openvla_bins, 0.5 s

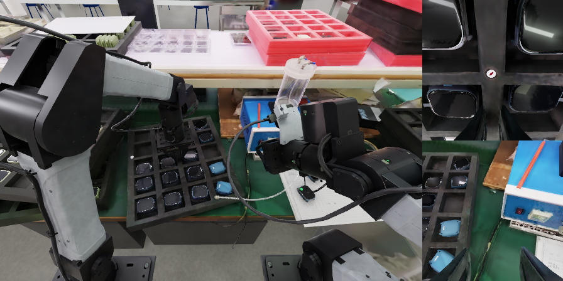R 142 19 459, -26 -10 96, 95 -23 24, 47. L -105 55 589, 0 74 67, 96 -19 21, 15. Camera 516, 1 -69 -72

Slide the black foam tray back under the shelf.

128 128 128 128 128 128 121 128 128 128 128 128 128 21
